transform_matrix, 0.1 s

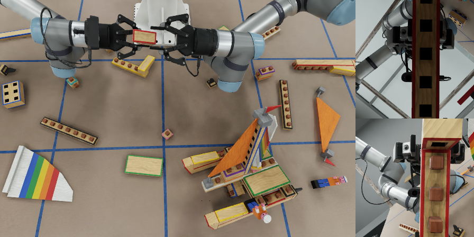R 314 -57 240, -3 99 -16, 79 -8 -61, 32. L 390 -29 330, 3 -99 15, 77 -7 -63, 49. Camera 851 -9 816, -41 6 -91, 5 100 5
right matrix: 0.613 0.789 -0.028 0.314 0.146 -0.078 0.986 -0.057 0.776 -0.609 -0.163 0.240; gripper: 0.032
left matrix: -0.632 0.775 0.031 0.390 -0.138 -0.073 -0.988 -0.029 -0.763 -0.628 0.153 0.330; gripper: 0.049

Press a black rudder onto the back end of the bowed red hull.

right matrix: 0.613 0.790 -0.028 0.314 0.145 -0.078 0.986 -0.057 0.777 -0.609 -0.162 0.240; gripper: 0.000
left matrix: -0.619 0.783 0.065 0.391 -0.083 0.017 -0.996 0.017 -0.781 -0.622 0.054 0.312
